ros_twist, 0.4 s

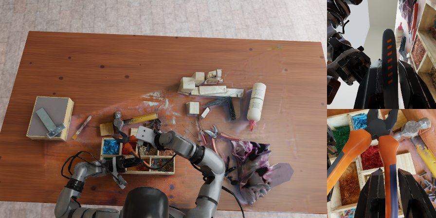R 291 63 143, 15 68 -72, 98 -21 0, 17. L 211 61 136, 22 -98 0, -2 -1 -100, 17. Camera 67 -22 1092, 35 1 -94, 5 -100 1

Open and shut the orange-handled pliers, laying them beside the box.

right_twist: {linear: {x: 0.000, y: 0.000, z: 0.000}, angular: {x: 0.00, y: 0.00, z: 0.00}}
right_gripper: {position: 0.000}
left_twist: {linear: {x: 0.070, y: -0.056, z: 0.001}, angular: {x: 0.01, y: -0.01, z: 0.92}}
left_gripper: {position: 0.000}
